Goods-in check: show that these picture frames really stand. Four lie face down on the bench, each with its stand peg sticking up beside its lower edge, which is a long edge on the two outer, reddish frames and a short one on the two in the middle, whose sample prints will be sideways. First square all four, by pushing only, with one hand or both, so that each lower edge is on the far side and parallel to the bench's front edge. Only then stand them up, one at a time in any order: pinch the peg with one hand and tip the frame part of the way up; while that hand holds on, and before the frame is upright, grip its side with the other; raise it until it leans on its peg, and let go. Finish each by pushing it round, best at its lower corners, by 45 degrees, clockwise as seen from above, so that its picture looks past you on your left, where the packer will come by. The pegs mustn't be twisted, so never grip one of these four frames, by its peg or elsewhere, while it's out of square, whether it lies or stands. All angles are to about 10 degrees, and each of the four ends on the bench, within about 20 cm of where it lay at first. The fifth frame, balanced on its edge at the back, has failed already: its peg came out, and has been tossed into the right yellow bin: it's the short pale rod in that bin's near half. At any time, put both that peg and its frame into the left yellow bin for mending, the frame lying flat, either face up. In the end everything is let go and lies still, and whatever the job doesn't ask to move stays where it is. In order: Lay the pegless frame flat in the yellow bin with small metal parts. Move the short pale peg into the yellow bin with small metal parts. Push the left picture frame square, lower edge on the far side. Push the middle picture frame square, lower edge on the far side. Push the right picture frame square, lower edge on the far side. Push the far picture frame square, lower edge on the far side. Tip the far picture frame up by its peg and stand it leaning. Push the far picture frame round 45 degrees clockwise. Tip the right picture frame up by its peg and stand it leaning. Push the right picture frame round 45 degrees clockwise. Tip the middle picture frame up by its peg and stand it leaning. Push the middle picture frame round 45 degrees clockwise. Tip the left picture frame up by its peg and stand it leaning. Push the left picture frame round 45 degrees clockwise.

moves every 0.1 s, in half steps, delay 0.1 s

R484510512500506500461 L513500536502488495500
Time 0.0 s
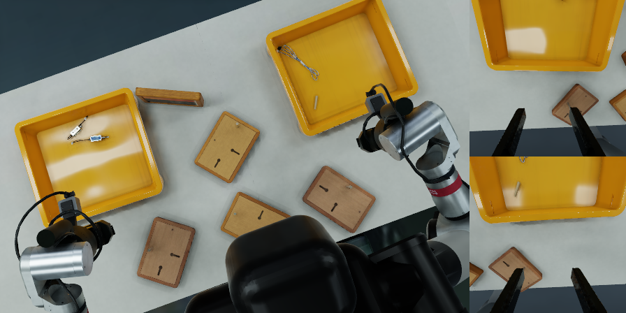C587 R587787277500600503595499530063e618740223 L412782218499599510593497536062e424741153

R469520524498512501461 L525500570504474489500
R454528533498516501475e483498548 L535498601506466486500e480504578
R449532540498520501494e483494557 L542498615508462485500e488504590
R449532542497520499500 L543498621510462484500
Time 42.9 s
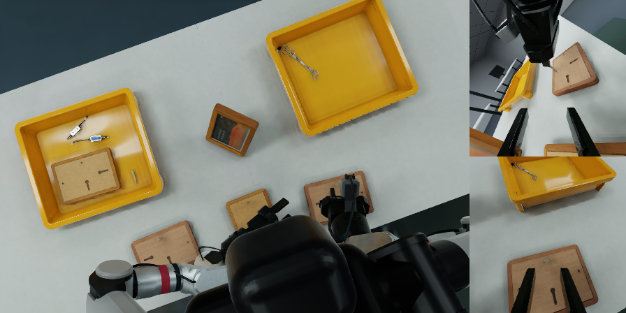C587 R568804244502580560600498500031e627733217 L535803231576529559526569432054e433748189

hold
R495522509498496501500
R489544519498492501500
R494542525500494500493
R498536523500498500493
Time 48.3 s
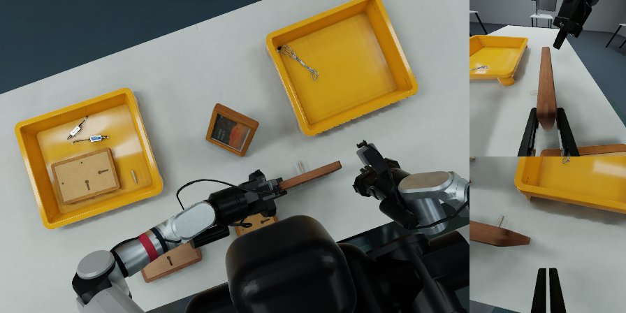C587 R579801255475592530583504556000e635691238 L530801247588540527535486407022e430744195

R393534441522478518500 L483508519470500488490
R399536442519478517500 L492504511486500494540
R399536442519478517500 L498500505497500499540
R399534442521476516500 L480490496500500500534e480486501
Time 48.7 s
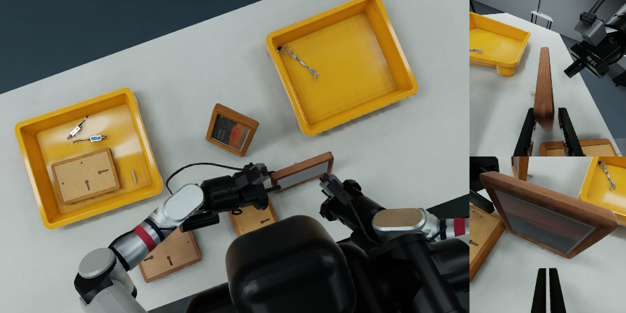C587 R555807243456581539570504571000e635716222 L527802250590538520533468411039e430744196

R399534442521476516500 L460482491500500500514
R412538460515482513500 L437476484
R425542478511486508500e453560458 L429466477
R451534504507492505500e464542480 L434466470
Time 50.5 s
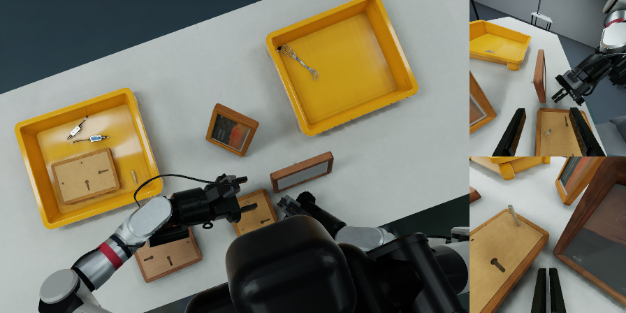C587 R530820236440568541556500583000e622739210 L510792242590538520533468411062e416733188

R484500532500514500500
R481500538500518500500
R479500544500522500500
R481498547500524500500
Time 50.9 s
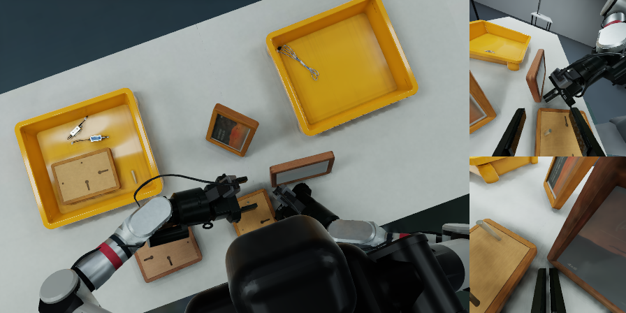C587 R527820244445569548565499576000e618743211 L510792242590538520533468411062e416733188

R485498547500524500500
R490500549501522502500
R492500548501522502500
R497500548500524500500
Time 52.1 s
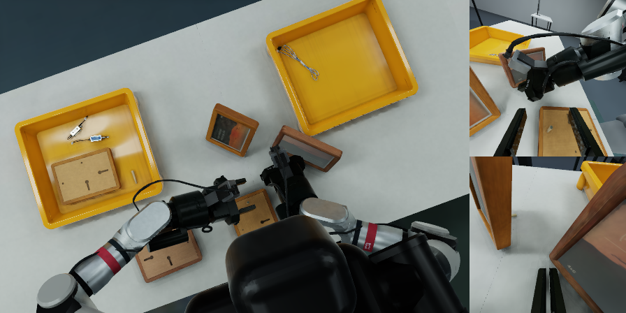C587 R525819267471569567591499541000e603752210 L508793240589539524534479408058e415733182

R476426436503484505500 L450510438561498524500
R476438409505458515532 L447512432563498525500
R476460385509436522532 L447512432563498525500
R482478375510430520522e576442501 L448512434562496523500
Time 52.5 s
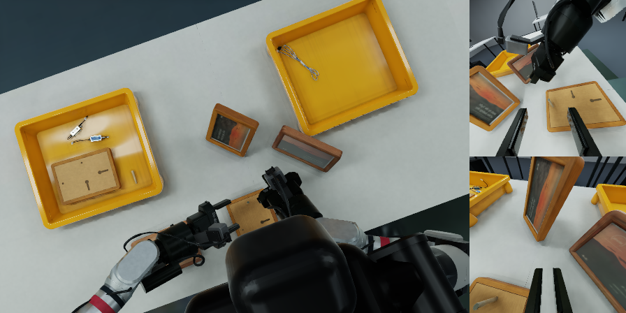C587 R519806252450562561579504561019e611747206 L497795227582539543532531410056e416732157

R476480376508428521500e554454501 L448512434561494521500
R474508428503456512500 L453514445552494519500
R473534477502482504500 L460512455541494516500
R477518498502494504500 L477506480520496508500e526498476
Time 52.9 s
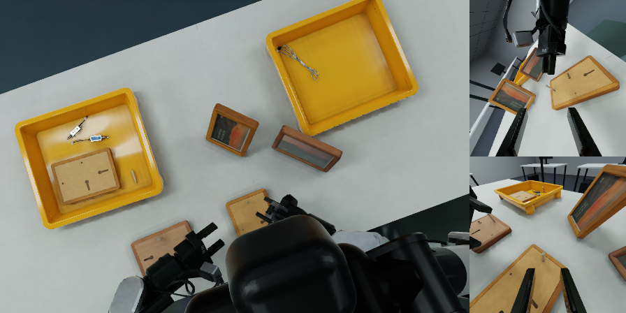C587 R513805233424553538549508587031e620740207 L488796215576529559524571434056e430733132

R494504501 L491504495e499496498
hold
hold
hold
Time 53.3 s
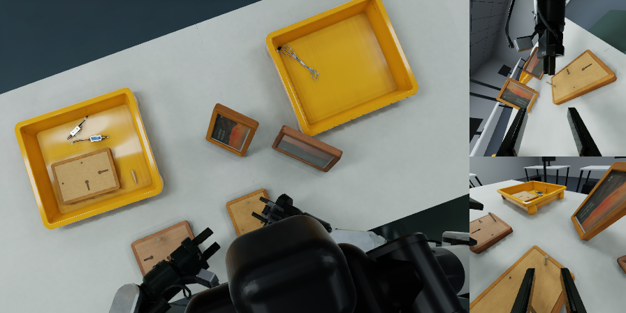C587 R512806233423552537548508588031e618743207 L486797213574528561524574437056e433733129

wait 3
R483516506
R468530511498498501500
R464528513498498501492
R469524513498500501492
R479514508500500500472
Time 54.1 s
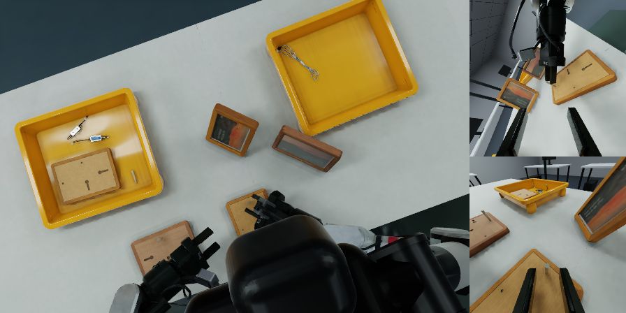C587 R506812235423552536547509588026e613746208 L486797213574528561524574437056e433733129

R490504503500498500476
R497502499500498500490
R500502500500500500495
R497492504488500494495
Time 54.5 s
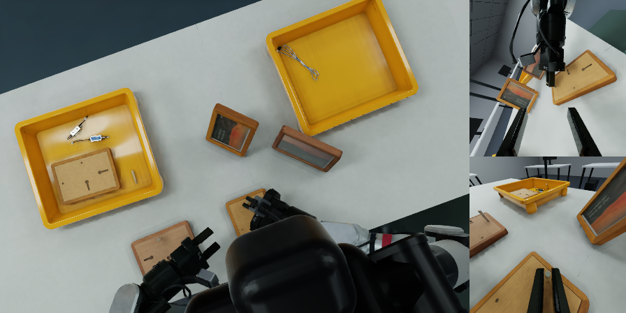C587 R504813236422551536547509588006e611748213 L486797213574528561524574437056e433733129

R495484509475502490495
R487486515467500487495
R480490519460498486495
R476494527459498484495
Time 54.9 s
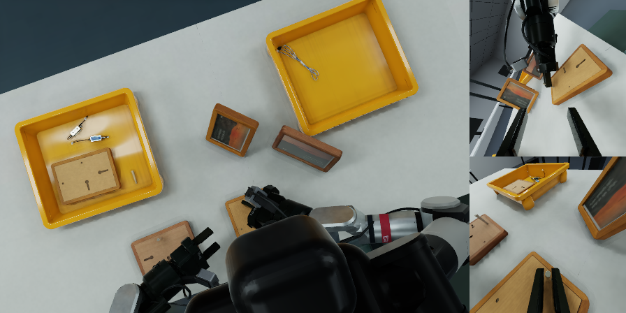C587 R503812238428565525550524583006e609746228 L486797213574528561524574437056e433733129

R473496531459500484495
R465498533460500486495
R465504537461500483495
R467506534469498486495
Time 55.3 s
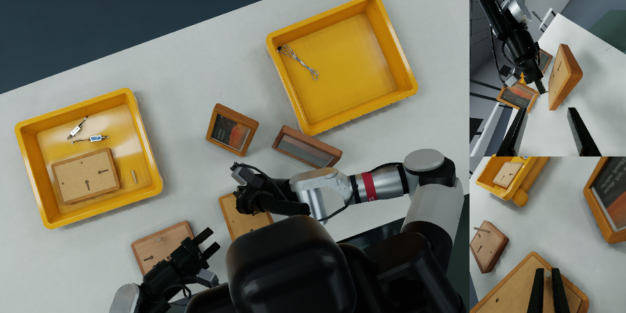C587 R497812243437577501555544571006e599740251 L486797213574528561524574437056e433733129

R472506529478498491495
R485504514488500494495e474488519
R496500506e496502500
hold
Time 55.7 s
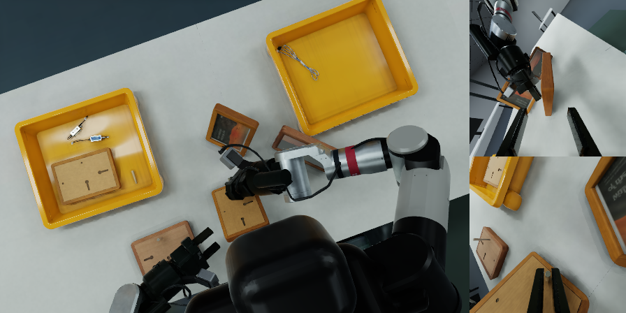C587 R493813248441580490557550565006e589734261 L486797213574528561524574437056e433733129

hold
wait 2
L514506511499502498500
L527512523
L537516531501500497491
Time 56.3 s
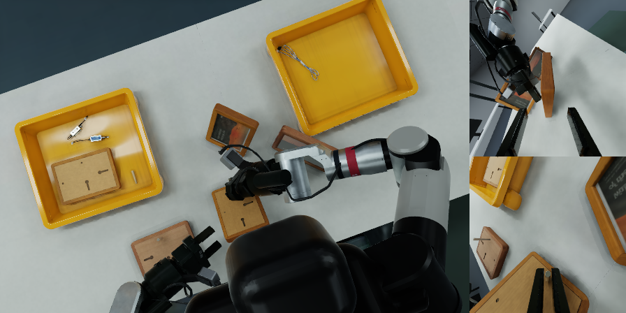C587 R493813247441580490557550565006e589734261 L488798215575528560524574437056e433734131

L543516533499500498491
L528510522499500498460
L513502509502500499460
L505502502500500500466
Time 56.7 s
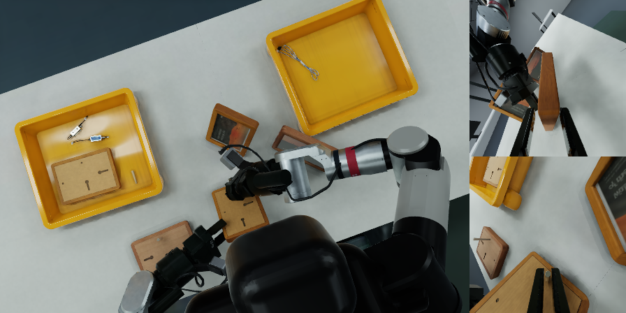C587 R493813247441580490557550565006e589734261 L494800220575527560524574437027e435739135

L503500501500500500480
L503500501500500500480
L503500501500500500480
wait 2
R497500499500500500520
R497500499500500500520
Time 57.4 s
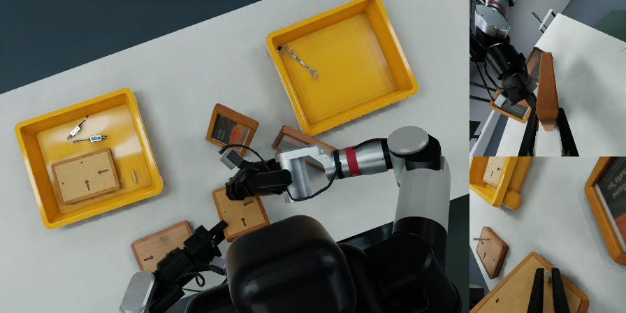C587 R493813247441580490557550565008e590734261 L494800220575527560524574437021e435739135

R509478509500500500514
R520456519
R559446525506512486500 L495478507483500493490
R594448519508522471500 L487456515466500485490
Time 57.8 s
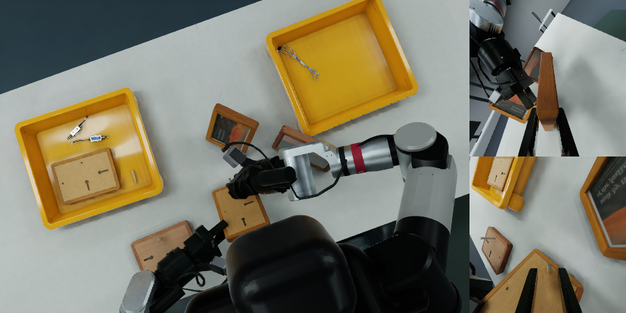C587 R497808249443582491560548564024e593731263 L494800220575528560525571435021e433738136

R612456510509528463500 L480456523456502483490
R616462510511530459500 L479462530448502481490
R617462508511530459500e535488490 L474474537446504480490
R620462509509530460500e530492488 L473482540446504480490
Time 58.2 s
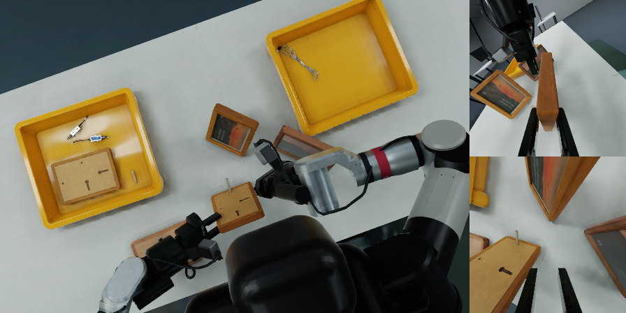C587 R521799252469595507583523551024e602724263 L490792226580536548534539414021e417730148

R598468506508526467500 L471492541444502481490e454466602
R578474505507520474500 L469498542444502481490e469476597
R539486503503510488500 L468502544444502481490
R509496505 L469502546446502480490
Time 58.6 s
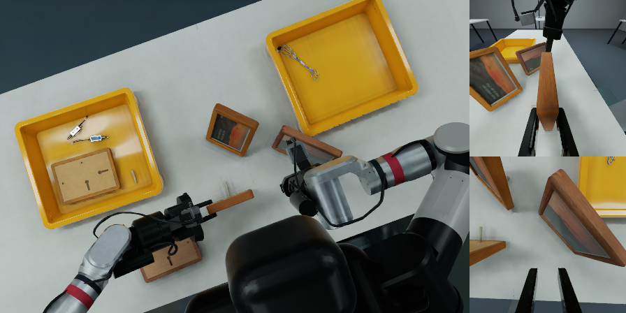C587 R540793253493599515593501536024e606723262 L485791233587540530536492407021e408725168

L476508538456500483490
L482514531468500489490
L492508515483500493540
L499500507496500497540
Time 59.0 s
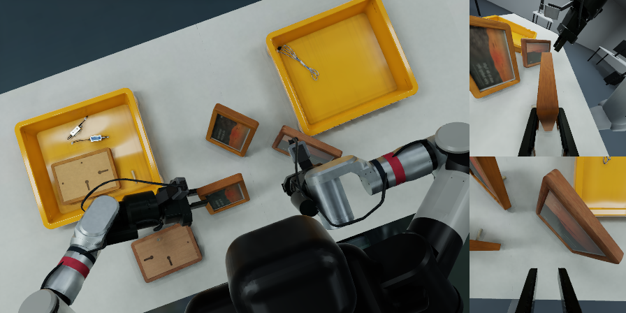C587 R541793253493599515593501536024e606722262 L480793240591538518533462414024e409726180

L476488496500500500534
L450480493500500500515
L424470490501484511460
L414464484502470521460
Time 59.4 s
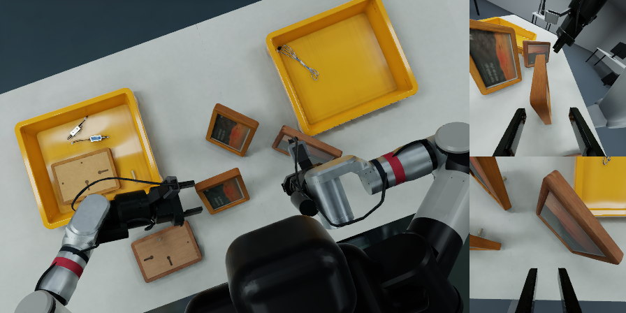C587 R541793253493599515593501536024e606722262 L474789240590538519535461414055e407722178

L439480470503456534460
L467500465505446542471
L521540443502450537485
L558576432501458530500
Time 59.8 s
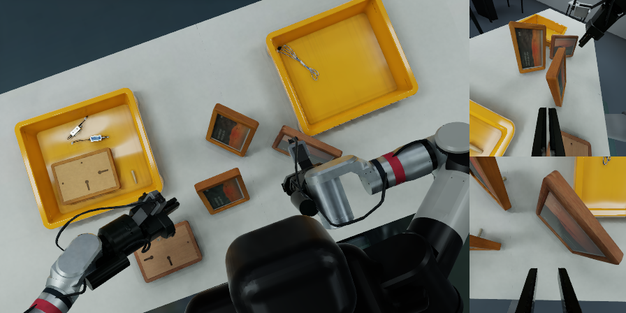C587 R541793253493599515593501536024e606722262 L464790234561560552573482434000e404710160

L581588429501466520500
Re495494507 L582588436502470517500
Re495494507 L578588446501474515500
L576590450498476514500
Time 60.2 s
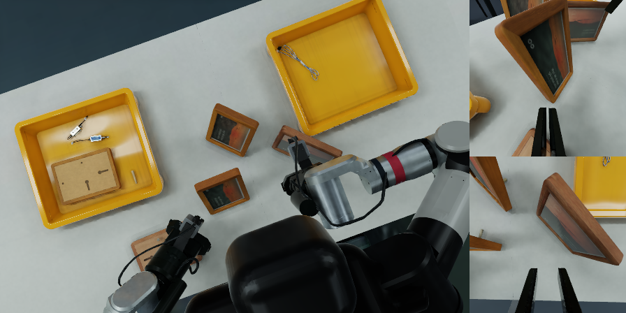C587 R541793253493599516593501536024e606722262 L478806223540565564587495450000e413724149

L550568485498484510500e592574456
L532548511499492503500e558550492
L506524517
L502508504
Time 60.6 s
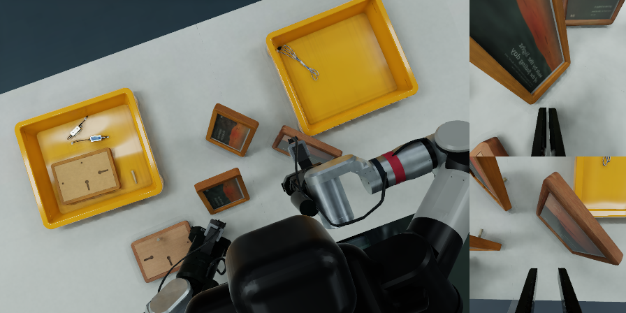C587 R541793253493599515593501536024e606721262 L488819221530567567591500459000e429739141

hold
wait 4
L498504510497500499500
L498508519496498500500
L486506522499504503500
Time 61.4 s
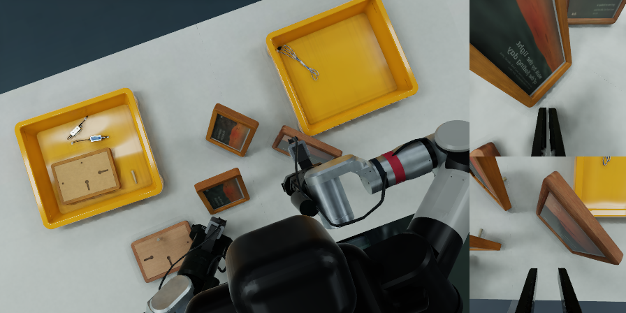C587 R541793253493599515593501536024e606721262 L487820223530568567592499460000e428740143

L481502520500510500500
L473502526501512502500
L471500532501514502500
L473500535501516502500
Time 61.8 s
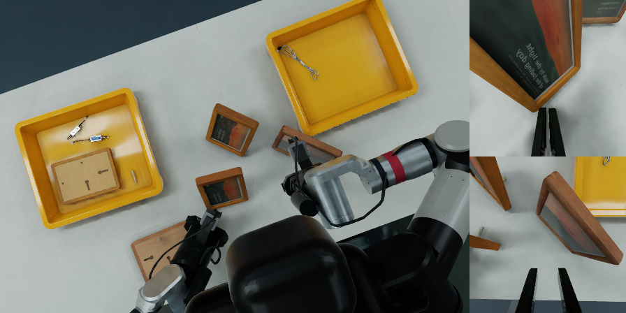C587 R541793253493599515593501536024e606721262 L484820228534568564589499454000e423739151

L474500537501516502500
L480500536501516502500
L481500538499516503500
L486500540499516503500
